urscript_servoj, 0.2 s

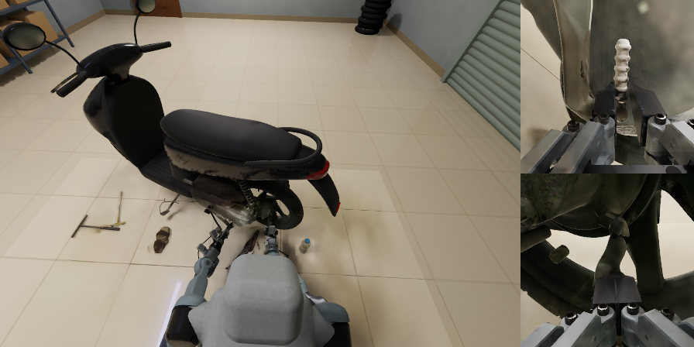R joints -51 79 -15 71 22 8 33, 614 -47 205, 97 6 -22, 6 -100 2, 0. L joints 74 -72 -27 -86 -72 10 21, 544 197 260, 92 -37 -10, -10 -48 87, 13. Camera -63 9 1483, 64 2 -76, 5 -100 2
servoj([-0.8957, 1.3778, -0.2563, 1.2366, 0.3800, 0.1383, 0.5792]) # right
rq_move(255) # right
servoj([1.2960, -1.2490, -0.4772, -1.4936, -1.2621, 0.1761, 0.3612]) # left
rq_move(223) # left

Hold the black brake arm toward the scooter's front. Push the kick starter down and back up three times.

servoj([-0.8909, 1.3852, -0.2650, 1.2458, 0.3822, 0.1395, 0.5640]) # right
servoj([1.3270, -1.2548, -0.5198, -1.5924, -1.4268, 0.2841, 0.2354]) # left
rq_move(255) # left
